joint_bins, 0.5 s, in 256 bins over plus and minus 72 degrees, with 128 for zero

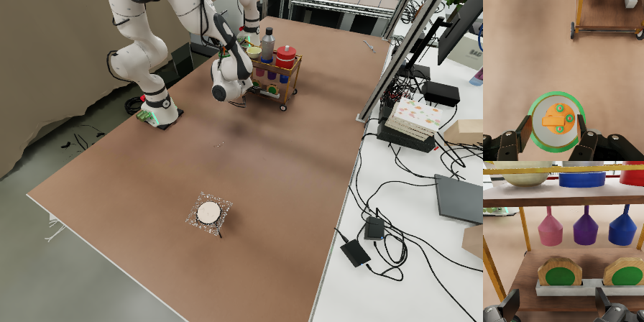R joints -7 16 29 -146 98 127 -159, 365 -171 118, -2 91 -42, 100 2 0, 88. L joints -5 -65 -86 -135 -48 117 -63, 39 52 172, 42 2 -91, 5 -100 0, 56. Camera 825 -1088 780, -30 52 -80, 87 49 -1

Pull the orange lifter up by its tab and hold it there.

128 128 128 128 128 128 128 253 128 128 128 128 128 128 128 12
